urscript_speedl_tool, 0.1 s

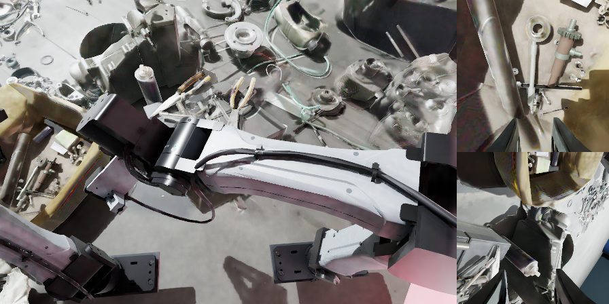R -180 440 221, -57 68 46, -67 -71 22, 36. L -540 586 247, 2 100 -3, 100 -3 -8, 26. Camera 728, 3 91 42, 100 -3 0

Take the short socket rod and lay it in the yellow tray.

speedl(in_tool([-0.006, 0.048, -0.031, -0.05, -0.01, 0.00]), a=5) # right
rq_move(163) # right
speedl(in_tool([0.012, -0.012, -0.072, 0.05, 0.21, 0.00]), a=5) # left
rq_move(187) # left
